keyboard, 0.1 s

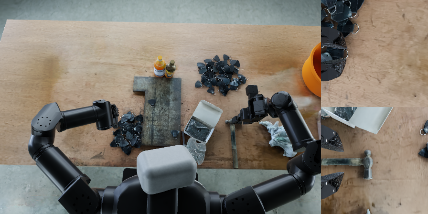R 437 1141 317, 0 100 -1, 100 0 -3, 43. L -247 1258 346, 1 100 0, -12 0 99, 21. Camera 1271, 1 94 34, 100 -1 0

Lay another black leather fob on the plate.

L> a6 s2 x6
